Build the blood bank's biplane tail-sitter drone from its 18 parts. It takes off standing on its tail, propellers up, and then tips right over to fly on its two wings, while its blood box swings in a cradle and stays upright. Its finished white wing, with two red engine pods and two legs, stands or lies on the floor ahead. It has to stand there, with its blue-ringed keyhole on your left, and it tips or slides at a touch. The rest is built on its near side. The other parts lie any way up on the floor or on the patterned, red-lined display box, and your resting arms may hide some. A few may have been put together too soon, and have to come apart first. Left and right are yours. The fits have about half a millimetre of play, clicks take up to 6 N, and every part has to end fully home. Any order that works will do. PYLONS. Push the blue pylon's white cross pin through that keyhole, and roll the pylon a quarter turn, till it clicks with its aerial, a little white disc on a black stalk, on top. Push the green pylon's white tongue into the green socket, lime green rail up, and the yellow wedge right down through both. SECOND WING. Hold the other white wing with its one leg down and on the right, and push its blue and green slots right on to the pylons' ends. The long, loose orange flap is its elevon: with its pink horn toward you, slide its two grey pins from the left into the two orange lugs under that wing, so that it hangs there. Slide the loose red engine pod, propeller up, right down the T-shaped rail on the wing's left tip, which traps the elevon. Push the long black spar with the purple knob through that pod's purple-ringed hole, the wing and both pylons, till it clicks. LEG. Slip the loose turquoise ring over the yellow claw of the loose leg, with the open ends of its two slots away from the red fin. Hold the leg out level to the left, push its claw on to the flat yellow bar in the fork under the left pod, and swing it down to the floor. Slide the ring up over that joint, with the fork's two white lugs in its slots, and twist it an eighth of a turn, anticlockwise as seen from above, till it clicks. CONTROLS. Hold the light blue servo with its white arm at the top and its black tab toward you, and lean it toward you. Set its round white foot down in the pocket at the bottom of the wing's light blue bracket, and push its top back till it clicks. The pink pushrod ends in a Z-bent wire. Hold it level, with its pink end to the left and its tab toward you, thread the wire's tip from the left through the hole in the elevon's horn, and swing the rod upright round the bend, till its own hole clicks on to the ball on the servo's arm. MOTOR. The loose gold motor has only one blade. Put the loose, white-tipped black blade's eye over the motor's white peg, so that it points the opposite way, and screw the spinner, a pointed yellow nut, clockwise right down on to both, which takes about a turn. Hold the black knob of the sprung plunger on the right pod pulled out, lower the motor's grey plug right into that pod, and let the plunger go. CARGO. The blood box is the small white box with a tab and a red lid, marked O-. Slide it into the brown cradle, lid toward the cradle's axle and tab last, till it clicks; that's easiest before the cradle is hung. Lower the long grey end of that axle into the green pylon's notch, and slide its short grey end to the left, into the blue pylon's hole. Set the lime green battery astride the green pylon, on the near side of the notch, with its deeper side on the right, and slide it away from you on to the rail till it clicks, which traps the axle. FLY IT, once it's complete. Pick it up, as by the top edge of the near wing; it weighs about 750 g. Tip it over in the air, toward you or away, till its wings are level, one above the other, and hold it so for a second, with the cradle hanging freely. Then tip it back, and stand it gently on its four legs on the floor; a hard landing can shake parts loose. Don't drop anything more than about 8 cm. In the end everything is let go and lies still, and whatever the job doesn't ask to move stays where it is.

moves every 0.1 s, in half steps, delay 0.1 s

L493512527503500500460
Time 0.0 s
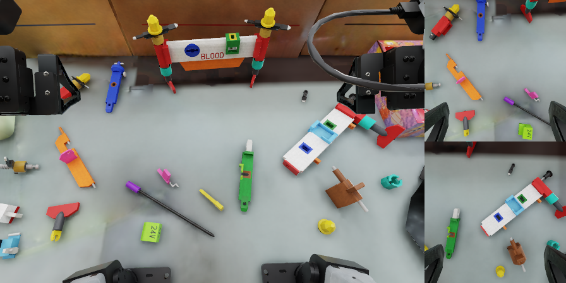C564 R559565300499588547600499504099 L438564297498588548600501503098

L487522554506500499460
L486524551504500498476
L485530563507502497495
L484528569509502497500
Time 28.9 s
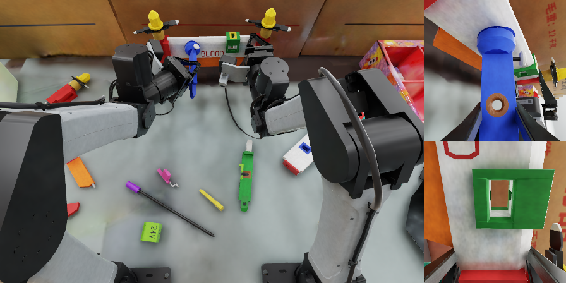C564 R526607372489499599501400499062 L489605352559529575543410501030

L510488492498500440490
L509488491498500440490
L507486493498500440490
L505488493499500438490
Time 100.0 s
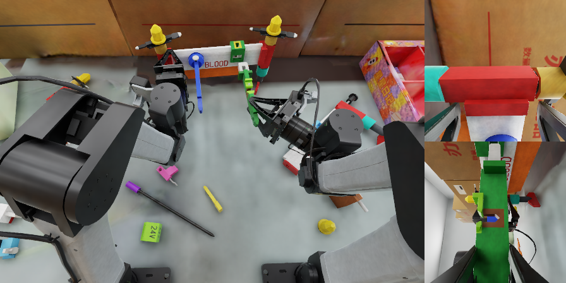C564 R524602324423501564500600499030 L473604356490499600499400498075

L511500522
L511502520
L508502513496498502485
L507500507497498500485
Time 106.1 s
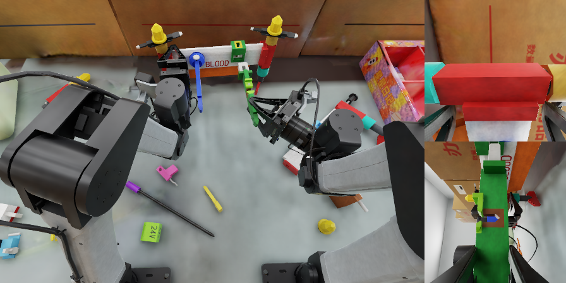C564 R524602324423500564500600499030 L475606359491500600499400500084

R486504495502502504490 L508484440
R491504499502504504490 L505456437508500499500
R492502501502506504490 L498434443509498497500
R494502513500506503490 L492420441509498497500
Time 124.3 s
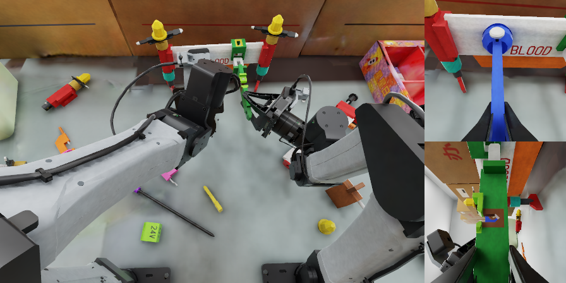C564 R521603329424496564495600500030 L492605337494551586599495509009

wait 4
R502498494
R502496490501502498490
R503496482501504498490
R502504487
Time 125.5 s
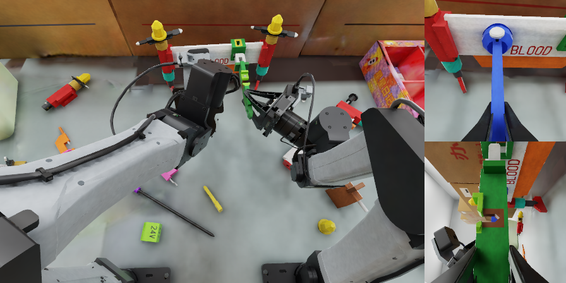C564 R521600328425495566496600504030 L492605337494551586599495510009

R500512497
R500512497
R500512497
R500512497
R501510496
R501510496
R500508497
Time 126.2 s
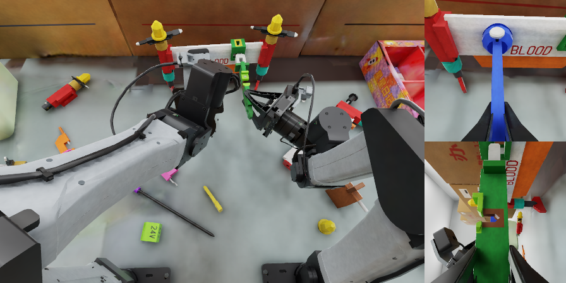C564 R522601328425495566496600503030 L492605337494551586599495510009

R500506500
hold
hold
hold
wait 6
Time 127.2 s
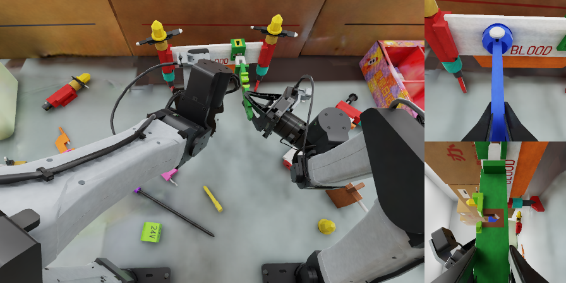C564 R521602328425496566496600501030 L492605337494551586599495510009

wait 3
R499498504
R499500509
R498498510
R499496512
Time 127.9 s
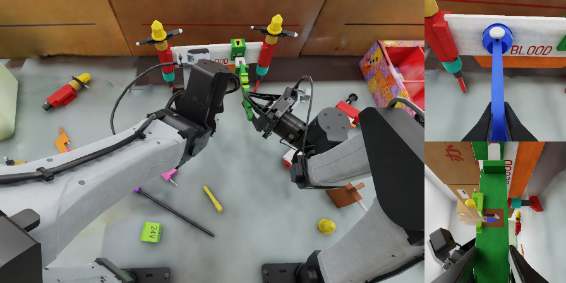C564 R522603328425497566496600501030 L492605337494551586599495510009

R500494510
R500496510
R500496510
R500496510
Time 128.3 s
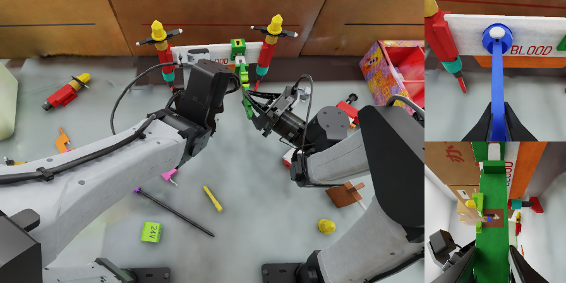C564 R522602329425496566496600501030 L492605337494551586599495510009

R500496510501496498490
R500496510
R499496509499496502490
R497496505495498504490
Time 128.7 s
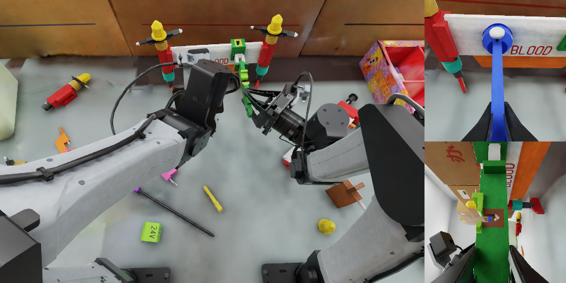C564 R521602330425496565496600502030 L492605337494551586599495510009

R494500505497502505490
R491500506498504503490
R494500508502502501490
R496500509504502498490
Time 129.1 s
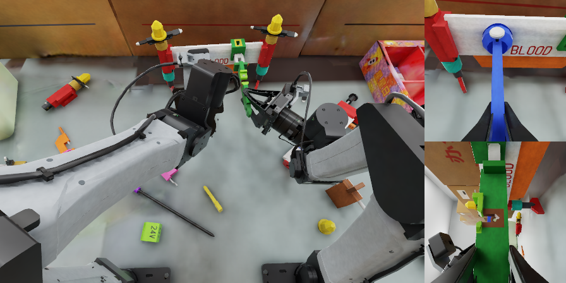C564 R521602331425496566496600501030 L492605337494551586599495510009

R503500509503500495490
R506498512503496492490
R505496511499496494490
R501496508494496498490
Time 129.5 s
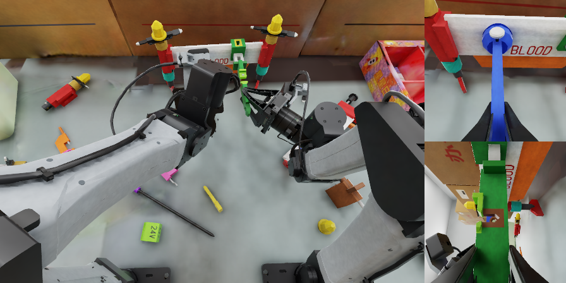C564 R521602332424496565498600503030 L492605337494551586599495510009

R497496505493500503490
R494494505493502507490
R495496507494502505490
R500498510497502505490
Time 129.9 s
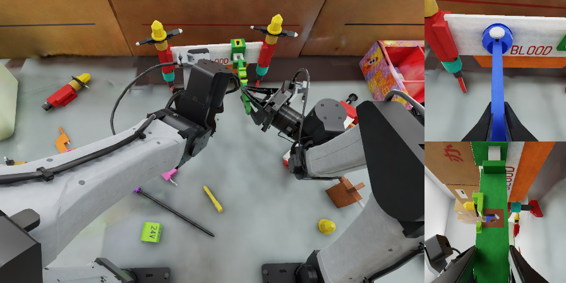C564 R521602333424497565499600503030 L492605337494551586599495510009

R501498508
R501498508
R500498507
R500498507
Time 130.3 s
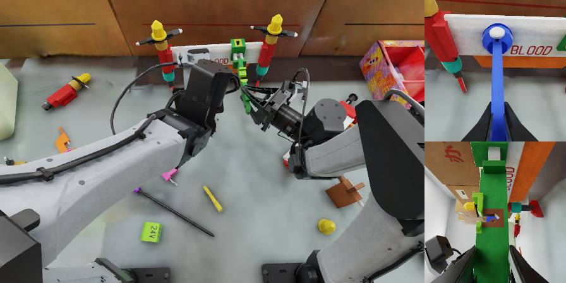C564 R521602333424497565498600503030 L492605337494551586599495510009

R500498507
R501498506
R502498504
hold
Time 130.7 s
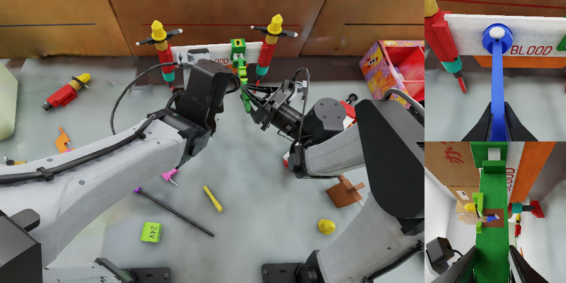C564 R521602333424496565497600502030 L492605337494551586599495510009

hold
R503500507500498500490
R506498512500494500490
R502496514496496502490
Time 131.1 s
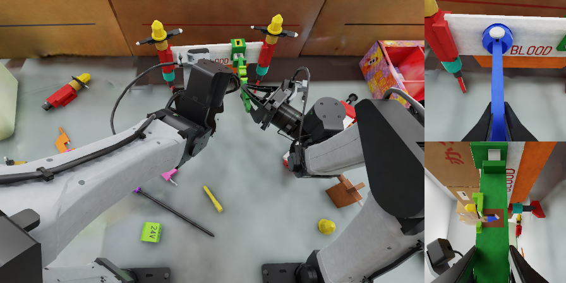C564 R521602334424496565496600502030 L492605337494550586599495510009

R496494509492498504490
R491498509495502504490
R489502509498506503490
R492502511499508502490
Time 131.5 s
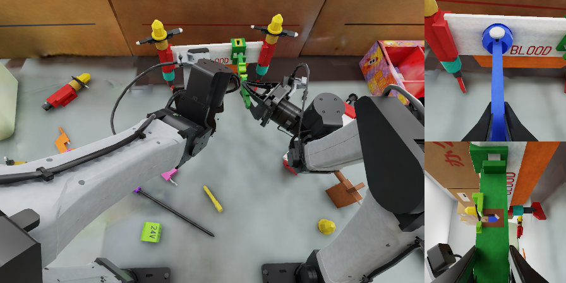C564 R521602336424496565495600501030 L492605337494550586599495509009

R495506514502504497490
R500508517506502495490
R505506521502500494490
R508502523498500496490 L502502497
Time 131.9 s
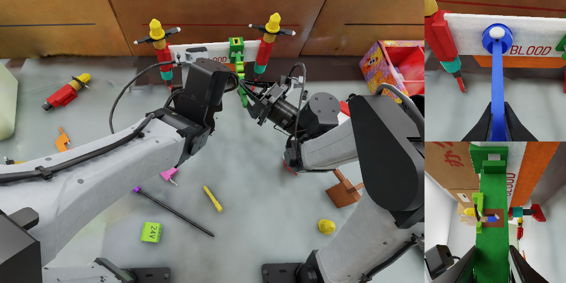C564 R519602337425495565496600502030 L491604338493550586599495511009

R509500516 L503502495
R505502511 L505504496
R505504506 L508504496
R505504506 L508504496
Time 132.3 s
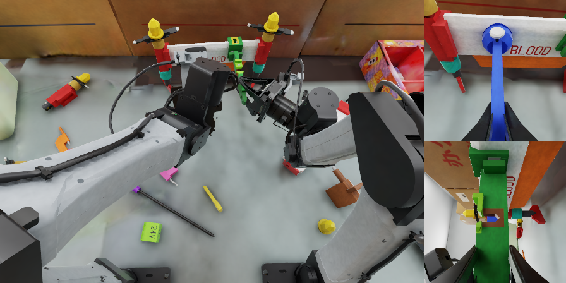C564 R519601339424496564496600502030 L490604338492550586599495512009

R507504505 L505502496
R507504505 L505502496
R507504505 L505504496
R505504503 L505502496
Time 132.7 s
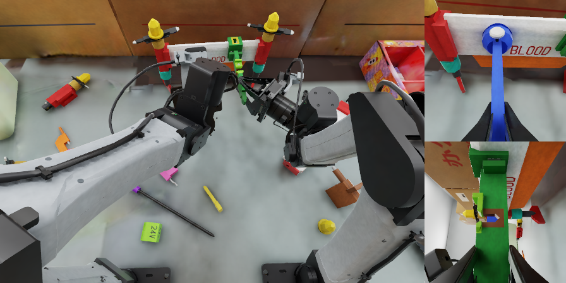C564 R519602339423496564496600502030 L490604338492550586599495512009

R505502503 L505502496
R505502503 L504502498
R505502503 L504502498
R505502503 L504502498
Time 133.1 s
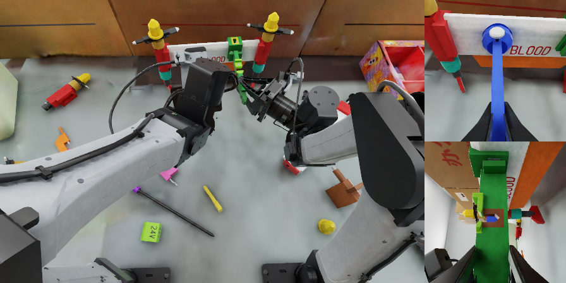C564 R519602339423497564497600502030 L490604338492550586599495512009

R505502503 L504502498
R505502503 L504502498
R505502503 L504502498
R503502502 L504502498
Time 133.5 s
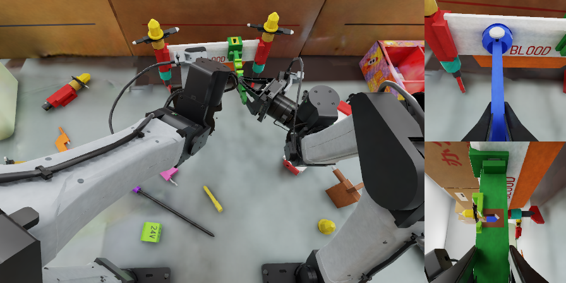C564 R519601339423497564497600502030 L490604338492550586599495512009

R505500503499496502490 L504502498
R507498505499490502490 L504502498
R504496505495494507490 L504502498
R499494504492498511490
R489498505496504512490
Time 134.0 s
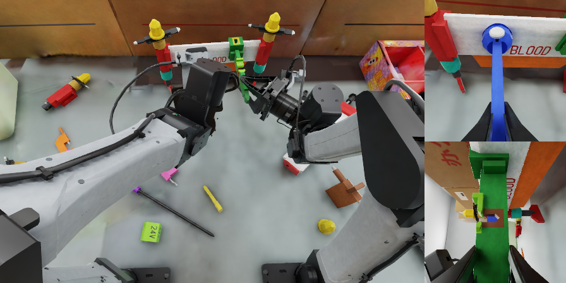C564 R520601340422497562497600500030 L491604338493550586599495511009

R483504503500508510490
R485504504501508508490
R493506507507506505490 L498504499
R498510506510502500490 L498504499
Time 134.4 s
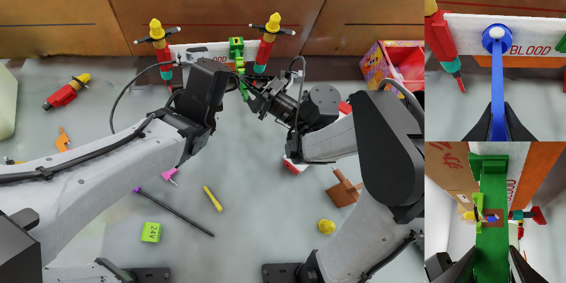C564 R519601340423496564495600500030 L491604338493550586599495511009

R501506508506500502490 L498504499
R501500508499496502490 L498504499
R499500509
R499500509 L498504499
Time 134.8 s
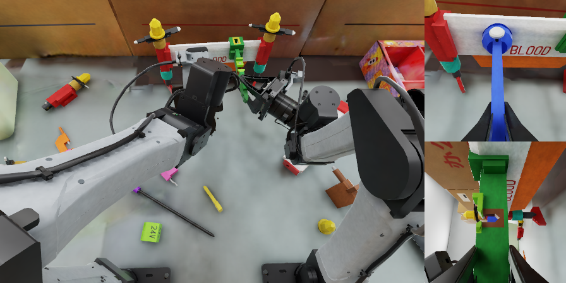C564 R520602340423495563495600502030 L491604338493550586599495511009

R497500508
R497500508
R497502508
R497502508
R497502508
R497500508
R497502508
R497502508
R497500508
R497502508
R497500508
R498500503
R499500502
R499502502499500502520
R499502502499500502520
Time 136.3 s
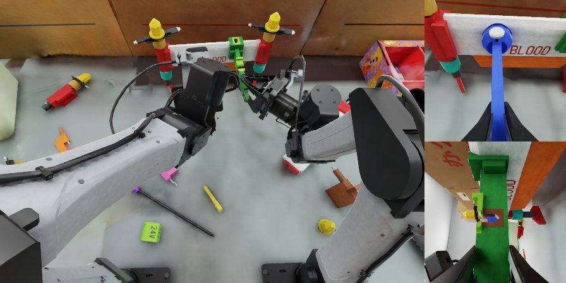C564 R520601341422495562495600501030 L491604338493550586599495511009

R498500503499500502518
R489492492506492502500 L494502498
R480486486510488500500 L490500500
R480486483510488500500 L490500500
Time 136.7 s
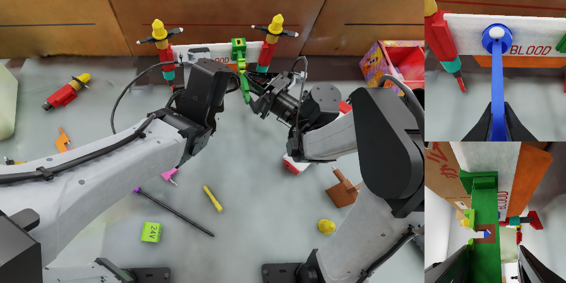C564 R522603343426498567495600497048 L492604337495550586599495509009

R483488486510490500500 L490500500
R488490489507492500500 L490500500
R490494490506494499500 L493500500
R493498493 L493500500
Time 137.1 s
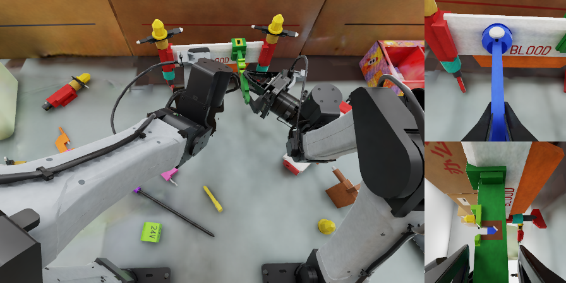C564 R521602342424496565495600500048 L492604337495550586599495509009

R495500497 L493500500
L493500500
L493500500
L493500500
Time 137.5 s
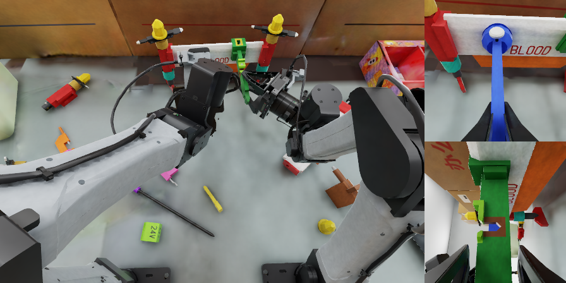C564 R520601341423495563495600502048 L492605337495550586599495509009

L494500501
L496500499
hold
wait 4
L497500500500500500524
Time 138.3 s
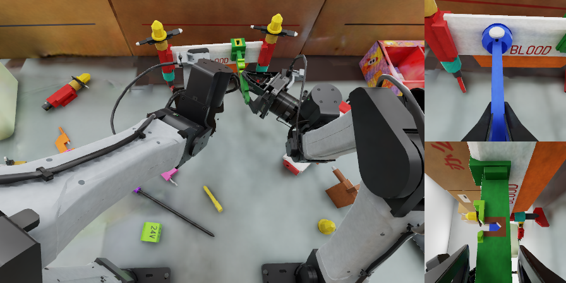C564 R520601341423495563495600502048 L492605337494551586599495510009

L497500500500500500524
L499500502500500500518
hold
L500506500
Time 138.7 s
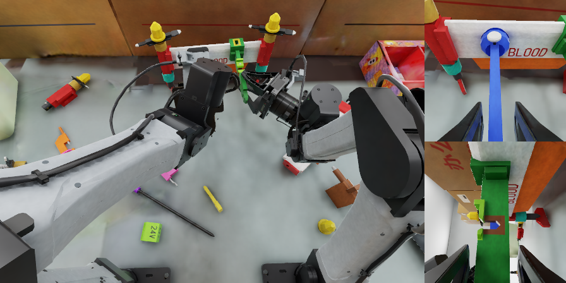C564 R520601341423495563495600501048 L492604337495550586599494509032

L500506500
L500506500
L500506500
L500506500
L500506500
L500506500
L500506500
L500506500
L500506500
L500506500
L500504500
L500504500
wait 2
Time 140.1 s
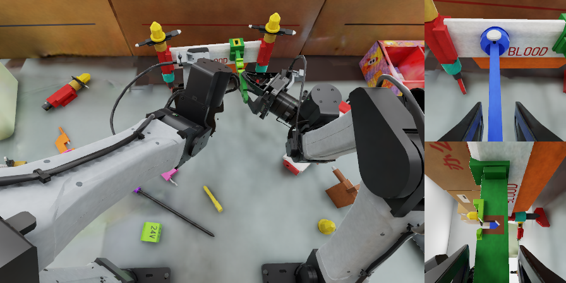C564 R520602341423495563495600501048 L492604337495550586599495509032

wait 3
R511502491 L502492487
R524502483 L504486473
R539502471 L500474454
R551494465 L501454440
R551470472508504499500 L500440434505496496500
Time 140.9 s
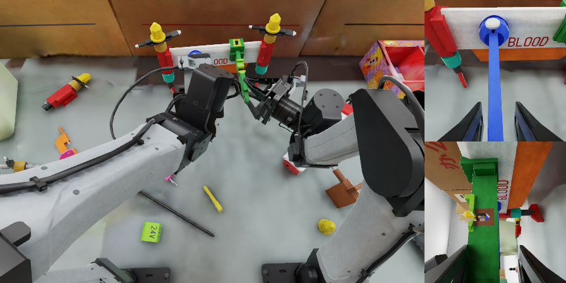C564 R523605338423497564495600498048 L492605333495553585600496508032

R540448481509506497500 L495440433505494496500
R532422486512506494500 L499452446497500508500
R532420486510510490500 L503462458492506519500
R539430479504514488500 L508458467488514528500
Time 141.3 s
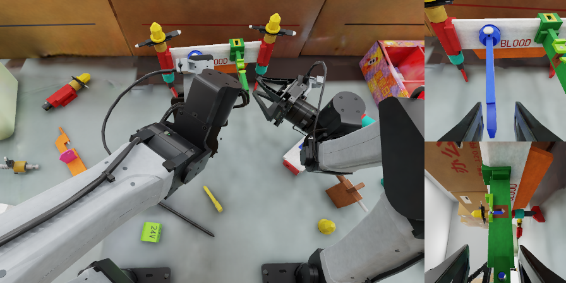C564 R529598335425496566497600502048 L494598324497552585600497505032

R544442472499516487500 L515444471489520534500
R548458490496520485500 L519450469488526538500
R552472509495524482500 L518470464487530540500
R558488533492528480500 L515498461486532541500
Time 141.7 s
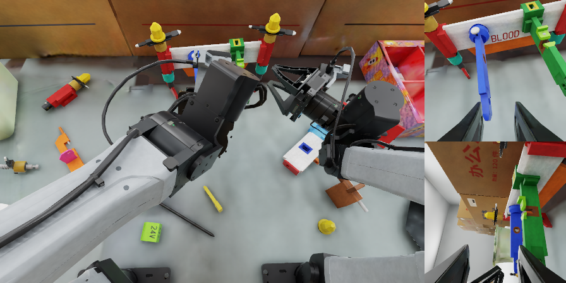C564 R534587331429497570503600506048 L498594321498557582599509496032

R563488549493532475500 L516512463485532543500
R568480553496534471500 L521514463485534539500
R571474549496534468500 L524518466485536539500
R570474539495532465500 L526520467485536539500
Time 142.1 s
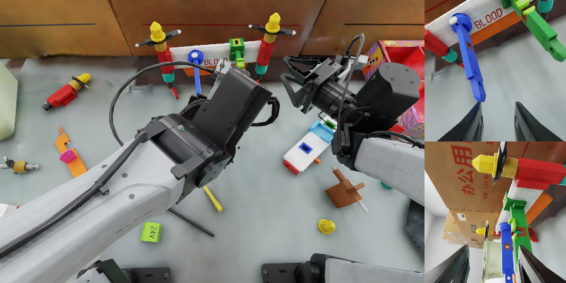C564 R542585337440509579515599501048 L501597314499564577592530476032

R572474533494532464500 L525524468485538539500
R572476523492530463500 L524524466486538537500
R570474515490528462500 L521520466486538534500
R570474505489526460500 L521522463485540536500
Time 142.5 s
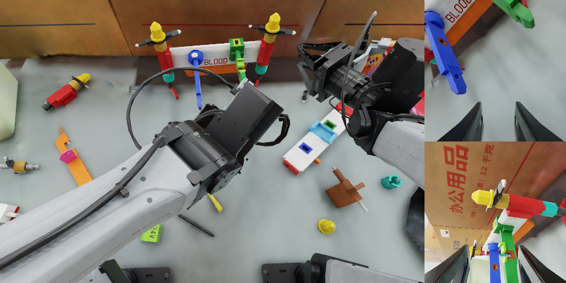C564 R551583342454521586531595494048 L504603309499570571579544457032

R570470498487524459500 L519526462484540537500
R567470488485522458500 L517526461485540536500
R566470483484520457500 L516526460485540536500
R562470470482518456500 L513524460486540534500
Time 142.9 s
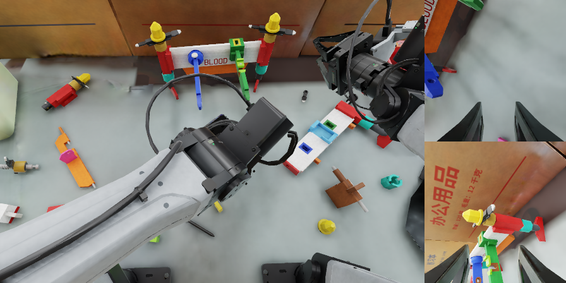C564 R559580343468534588548586484048 L507608303500576565559552439032

R561468462479516456500 L510526458485540536500
R558468452478514455500 L508528457485540536500
R558466445477512457500 L507530456484542537500
R553468435475510456500 L505530455484542537500
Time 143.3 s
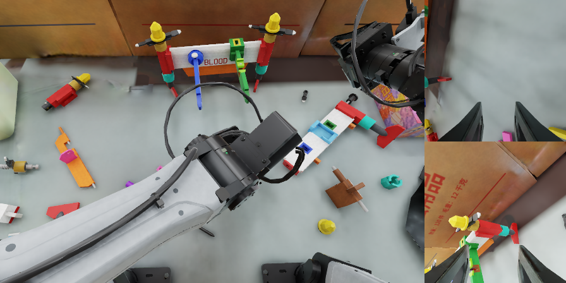C564 R567576339482548586563573473048 L509613298499580560537556426032

R550470428472508456500 L500530454484542537500
R544470419469506457500 L499528453482542536500
R542468412468504458500 L496528453482542536500
R540468401465502459500 L493530451482542536500
